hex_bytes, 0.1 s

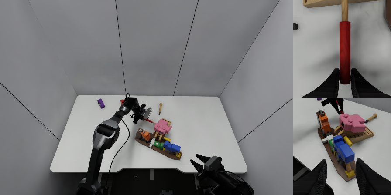R 258 754 234, -55 45 71, 79 0 61, 34. L -3 906 558, 32 94 9, -43 23 -87, 12. Camera 970, 2 77 63, 100 -2 0

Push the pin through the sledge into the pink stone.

800800800800800800A6F807805806800800800FFF
